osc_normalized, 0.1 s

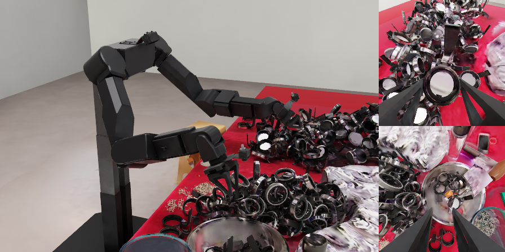R 687 -446 227, 49 -8 -87, -17 -98 0, 39. L 761 321 191, 53 58 -62, 71 -70 -5, 73. Base. Camera 975 -1535 835, -34 88 -34, 93 36 0

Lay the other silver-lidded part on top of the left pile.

[0.000, 0.000, 0.000, 0.000, 0.000, 0.000, 0.21, 0.019, 0.243, 0.009, -0.004, -0.011, 0.024, 0.37, 0.000, 0.000, 0.000]
